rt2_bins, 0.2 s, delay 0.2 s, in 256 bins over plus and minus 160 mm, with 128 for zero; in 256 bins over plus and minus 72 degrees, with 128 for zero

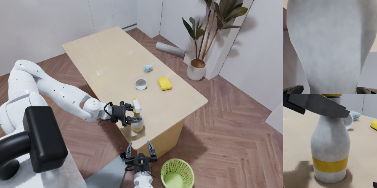R 337 72 88, 43 89 -18, 90 -43 0, 85. L 411 205 137, 85 -33 -41, 36 93 0, 55. Camera 143 -251 922, 34 55 -76, 85 -53 0

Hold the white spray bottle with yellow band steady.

0 140 156 123 128 128 128 0 98 141 147 127 128 128 88
